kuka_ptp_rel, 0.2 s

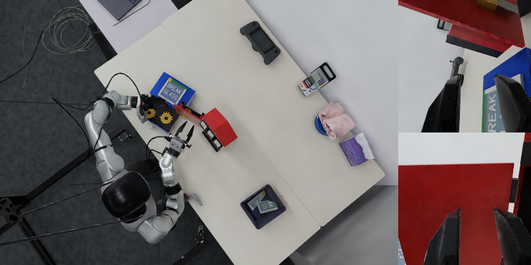R joints -41 2 46 -13 19 26 -42, 331 102 208, 91 39 11, 40 -92 -2, 25. L joints -53 88 -92 31 2 -60 43, 305 253 140, 79 -60 -14, -33 -21 -92, 27. Camera 229 -99 1504, 9 12 -99, 80 -60 0

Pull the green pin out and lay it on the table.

R: PTP_REL {A1 0.91, A2 0.42, A3 -2.06, A4 -2.36, A5 -0.30, A6 4.64, A7 -4.75}
R: GRIP(25.1)
L: GRIP(27.7)
